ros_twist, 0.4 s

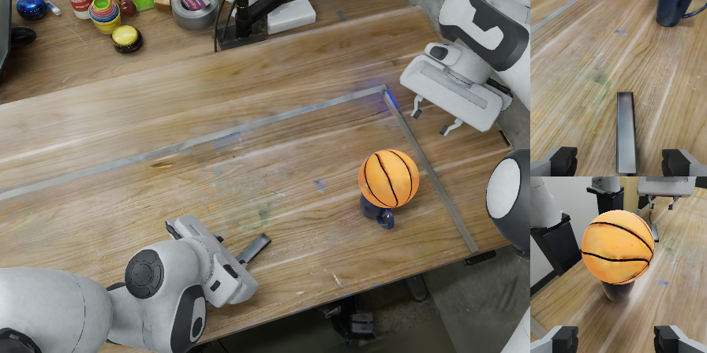R 540 -481 204, -35 54 -77, 84 54 1, 53. L 435 -9 97, 24 -47 -85, -90 -43 -2, 59. Camera 148 8 1014, 42 -14 -90, -31 -95 0

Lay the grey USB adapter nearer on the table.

right_twist: {linear: {x: 0.000, y: 0.000, z: 0.000}, angular: {x: 0.00, y: 0.00, z: 0.00}}
right_gripper: {position: 0.055}
left_twist: {linear: {x: -0.002, y: 0.000, z: 0.000}, angular: {x: -0.01, y: 0.00, z: -0.01}}
left_gripper: {position: 0.061}
